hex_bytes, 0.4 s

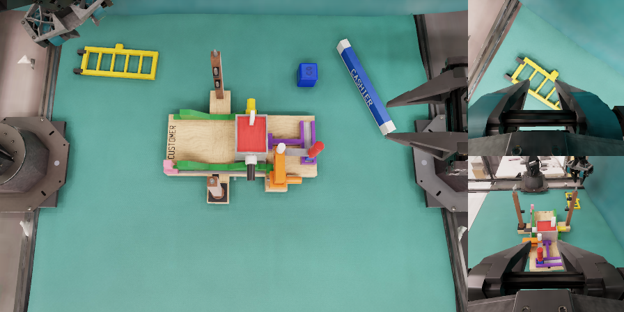R 226 425 146, -93 37 8, 8 -1 100, 36. L -306 568 394, -10 94 32, 84 -9 54, 37. Camera 673, 0 98 22, 100 0 0

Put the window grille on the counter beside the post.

8008008008008008006B27EF7E485389175D57B673
